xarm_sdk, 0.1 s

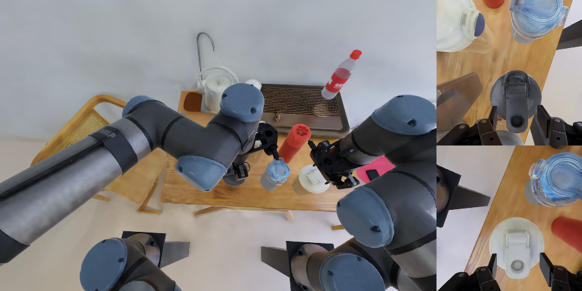R 277 -302 179, 0 0 -100, 91 41 0, 61. L 286 -24 192, 0 0 -100, -96 -28 0, 58. Camera 71 -2 752, 45 6 -89, 6 -100 -3
right.set_servo_cartesian([277.1, -301.7, 179.0, 179.9, -0.2, 114.1])
right.set_gripper_position(588)
left.set_servo_cartesian([286.0, -24.1, 192.1, -180.0, -0.1, -73.8])
left.set_gripper_position(560)

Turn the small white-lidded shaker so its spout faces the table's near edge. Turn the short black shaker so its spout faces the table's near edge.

right.set_servo_cartesian([277.2, -301.7, 151.5, 180.0, -0.2, 113.4])
right.set_gripper_position(594)
left.set_servo_cartesian([285.2, -24.1, 161.9, -180.0, -0.1, -73.7])
left.set_gripper_position(559)
